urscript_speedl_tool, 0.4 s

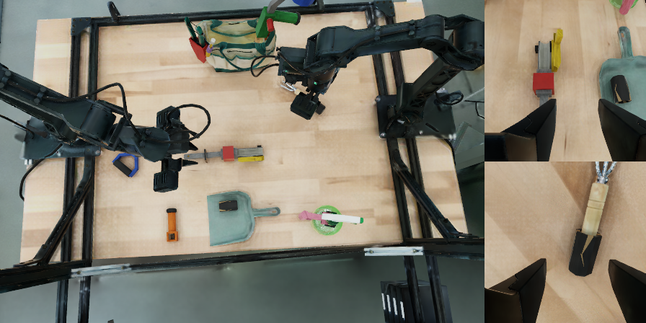R 191 903 379, 4 100 -4, 52 2 86, 47. L -122 808 192, 67 74 -3, 2 -6 -100, 30. Camera 986, 0 98 22, 100 1 0

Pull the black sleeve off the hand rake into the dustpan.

speedl(in_tool([-0.009, 0.024, 0.001, 0.02, 0.01, 0.25]), a=5) # right
rq_move(95) # right
speedl(in_tool([-0.002, 0.000, 0.001, 0.00, 0.00, 0.00]), a=5) # left
rq_move(156) # left
